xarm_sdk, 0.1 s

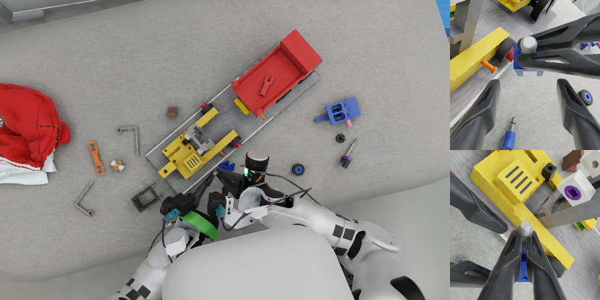R 241 3 95, 57 51 -64, 82 -29 49, 5. L 228 8 73, 72 -67 -17, -54 -70 46, 38. Camera 204 9 1023, 9 -3 -100, -22 -97 1
right.set_servo_cartesian([241.2, 3.5, 94.5, 142.6, -35.9, 94.5])
right.set_gripper_position(109)
left.set_servo_cartesian([228.2, 8.4, 73.1, 110.4, -60.5, 29.3])
left.set_gripper_position(778)

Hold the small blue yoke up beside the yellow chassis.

right.set_servo_cartesian([241.3, 3.4, 94.5, 142.5, -36.0, 94.5])
right.set_gripper_position(0)
left.set_servo_cartesian([229.8, 6.1, 72.3, 110.6, -60.6, 28.8])
left.set_gripper_position(775)
